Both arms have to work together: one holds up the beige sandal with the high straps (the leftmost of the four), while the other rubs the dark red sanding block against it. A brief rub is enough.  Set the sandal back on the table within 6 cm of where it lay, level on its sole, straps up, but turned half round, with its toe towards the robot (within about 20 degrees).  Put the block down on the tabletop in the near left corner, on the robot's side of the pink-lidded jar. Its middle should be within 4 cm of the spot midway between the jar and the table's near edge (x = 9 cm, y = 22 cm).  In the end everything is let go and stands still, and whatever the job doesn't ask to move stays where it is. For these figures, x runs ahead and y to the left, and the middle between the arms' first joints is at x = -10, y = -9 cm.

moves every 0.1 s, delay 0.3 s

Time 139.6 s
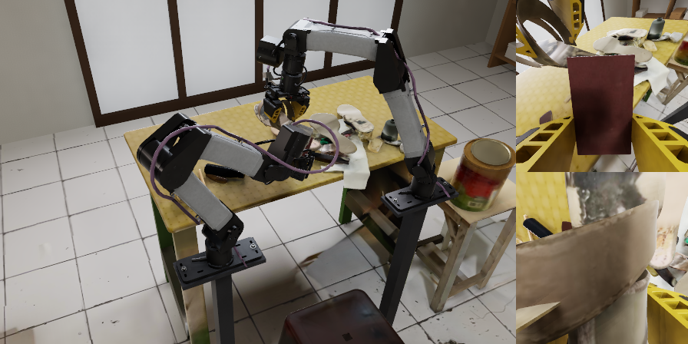C538 R517680538486599490587517546063 L527689506526544586592515464054

L502472533513490485490
L503475531512492489490
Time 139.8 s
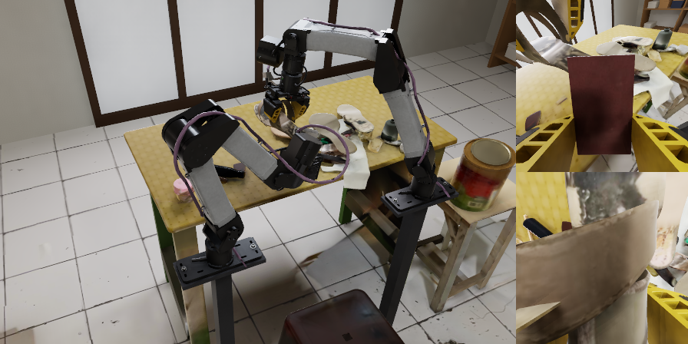C538 R517680538486599490587517546063 L529694510520540590596511474054

L502478523509494491490
R500500497 L502478517508495493490
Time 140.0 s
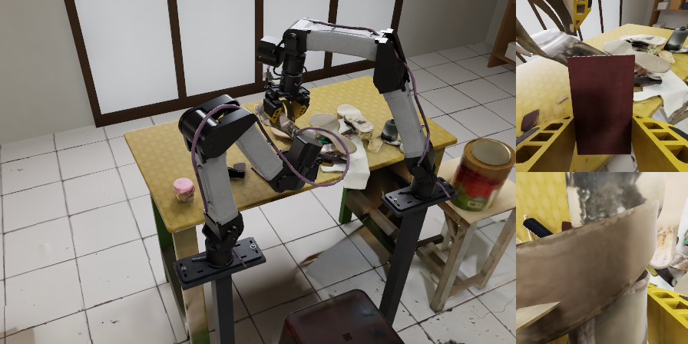C538 R517680538486599490587517546063 L529696514516537591598509480054

R500500494 L502477512508497494490
R500500494 L502477511508497494490
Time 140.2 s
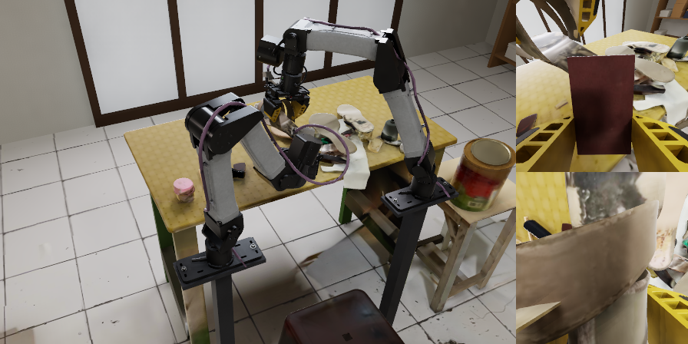C538 R517680540486599491587517546063 L529695517514535593598506482054

R500500494 L502477511508497494490
R500500494 L502478511508497494490
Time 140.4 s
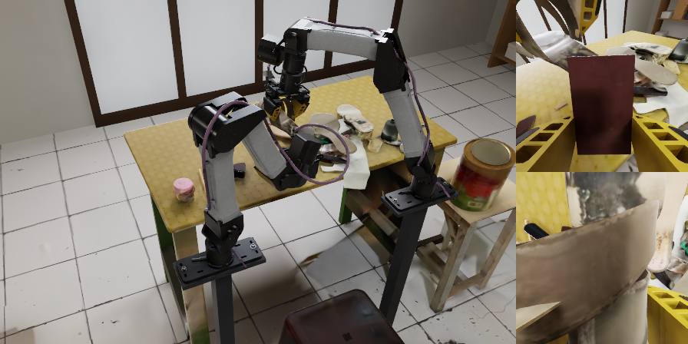C538 R517680541485599492587517546063 L529695518514535593598506483054

R500500494 L502479511507497494490
R500500494 L501479511507497494490
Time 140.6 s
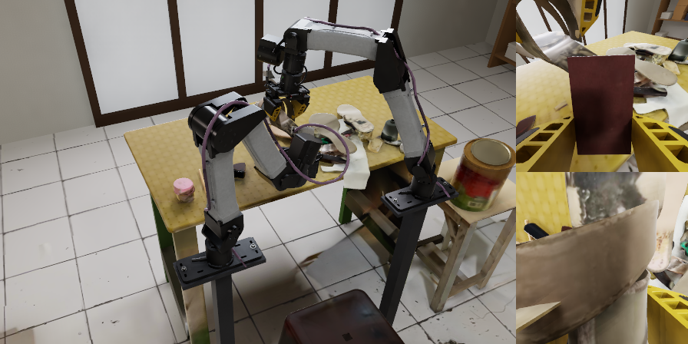C538 R517680541485599492587517546063 L529695518514534593598506483054

R500500495 L501479511507497495490
R500500495 L501479511507497495490
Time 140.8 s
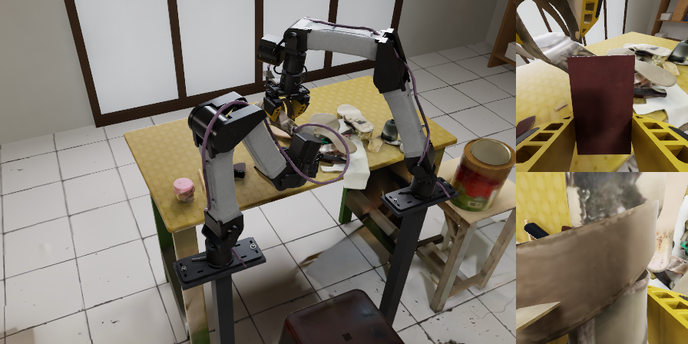C538 R517680540485599491587517546063 L529695518514534593598505483054

R500500495 L501479511507497495490
R500500495 L501479511507497495490
R500500495 L501479510507497495490
R500500495 L502480510507497495490
R500500495 L502484508506497495490
R500500495 L501487505505498497490
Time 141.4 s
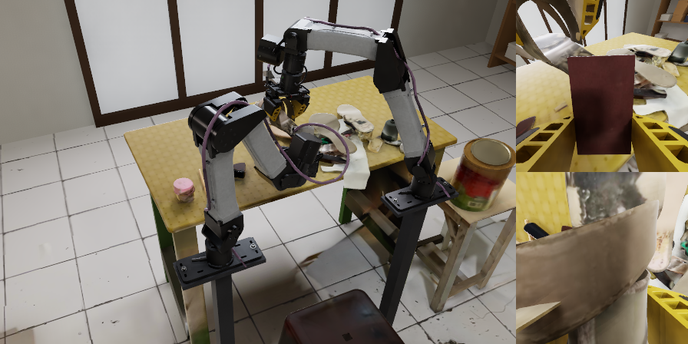C538 R517680540485599491587517546063 L529694518514533593599505484054

R500500496 L500489505504498497490
R500500496 L500489505504498497490
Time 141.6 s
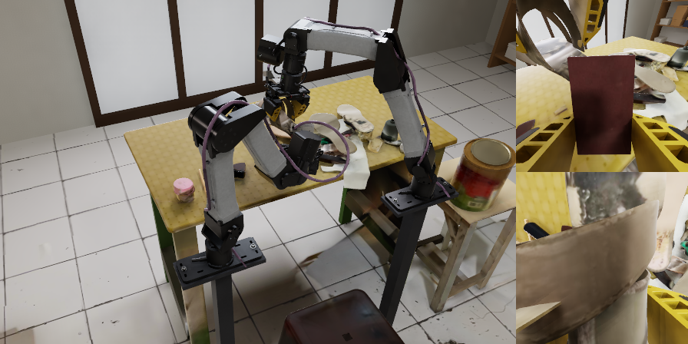C538 R517680540486599491587517546063 L529693519514532594599503484054

R500500496 L500489505504498497490
R500500496 L500489504504498497490
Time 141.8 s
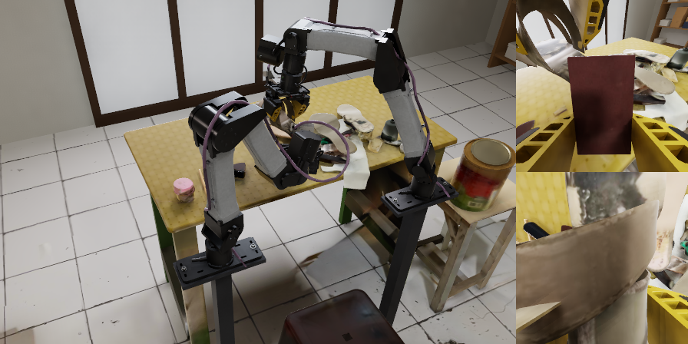C538 R517680540486599491587517546063 L529693520514531594599503484054

R500500496 L500489505504498497490
R500500496 L500489505504498497490
R500500496 L500489505504498497490
R500500496 L500489504504498497490
R500500496 L500489505504498497490
R500500496 L500489504504498498490
R500500497 L500490504503498498490
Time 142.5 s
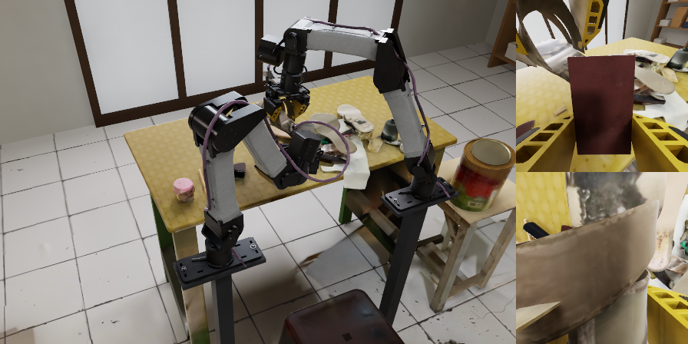C538 R517680540486599491587517546063 L529693520514531594599503484054

R500500497 L500490504503498498490
R500500497 L500490504503498498490
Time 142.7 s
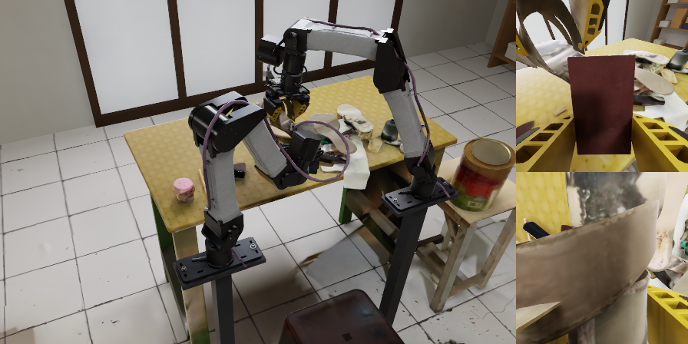C538 R517680540486599491587517546063 L529692520514531594599503484054

R501499497 L499492501505497495490
R501499496 L499493498507496493490
R501498498 L498507492506497495490
R500496499 L496521485503498498490
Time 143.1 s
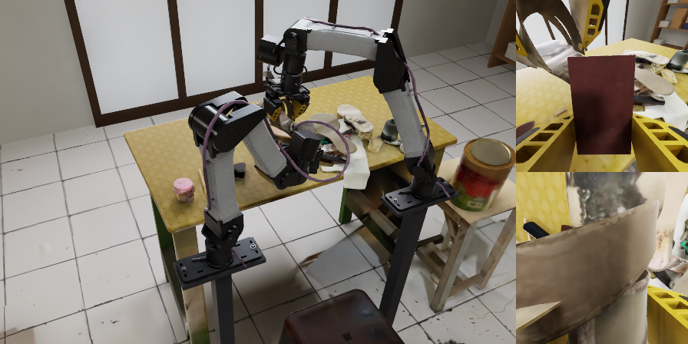C538 R517680540486599491587517546063 L529692520514531594599503484054

R500496500 L494530483498499502490
R499495502 L493537482494501507490
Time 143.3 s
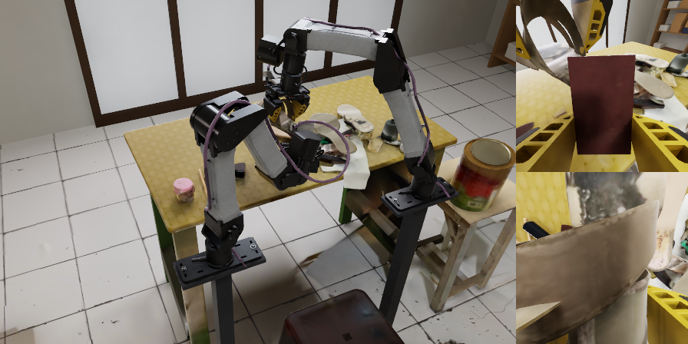C538 R517680540486599491587516546063 L530692520514527595599501486054

R498496503 L493528489492501508490
R497498503500501501490 L493520494491501509490
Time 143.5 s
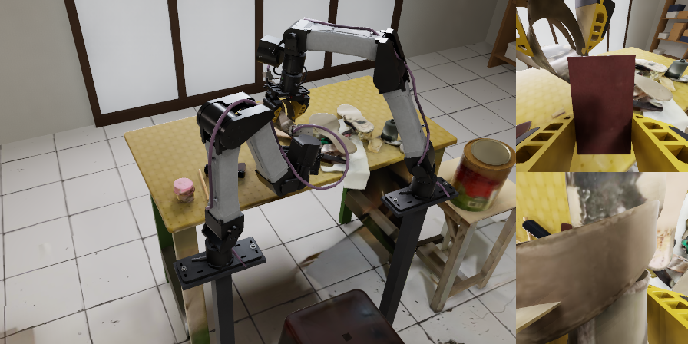C538 R517680539487599491587516547063 L530693519513523596599499487054

R498501502 L495506502491502508490
R498503501 L497494507492502507490
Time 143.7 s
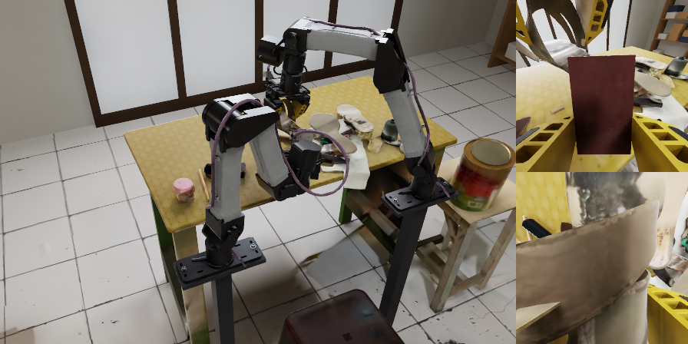C538 R517679539487599491587516547063 L530694518513523596599498487054

R498504500 L499482513495501504490
R499505497 L501471517499500500490
